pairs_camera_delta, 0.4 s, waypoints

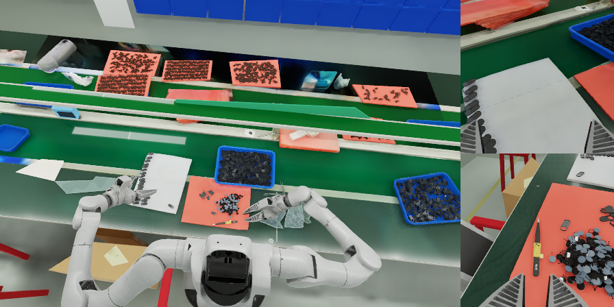R 81 317 1376, -74 41 53, -14 -87 47, 26. L -422 153 1362, 39 -18 90, 83 50 -26, 119. Camera 1424, 3 -49 -87

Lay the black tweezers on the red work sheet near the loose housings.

R: position x=-80 y=+25 z=+21 rotation rx=-0.4 ry=+0.6 rz=+0.7 grip=+2
